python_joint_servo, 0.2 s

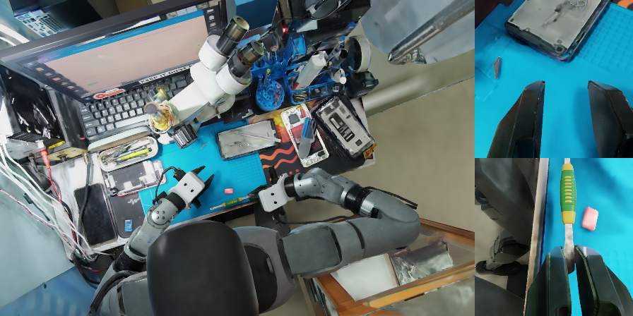R joints 2 -68 42 -18 6 -21 33, 81 -86 46, 0 82 -58, 100 5 7, 6. L joints -2 45 -35 -40 -17 35 -14, 169 10 54, 39 -73 -56, -88 -47 0, 26. Camera 161 -55 851, 3 -3 -100, -28 -96 2
right.servo_j([0.033, -1.187, 0.729, -0.308, 0.109, -0.371, 0.574])
right.gripper.move(0.006)
left.servo_j([-0.030, 0.784, -0.602, -0.700, -0.298, 0.611, -0.244])
left.gripper.move(0.026)

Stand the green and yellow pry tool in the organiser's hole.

right.servo_j([-0.116, -1.262, 0.784, -0.362, 0.011, -0.364, 0.573])
right.gripper.move(0.000)
left.gripper.move(0.025)
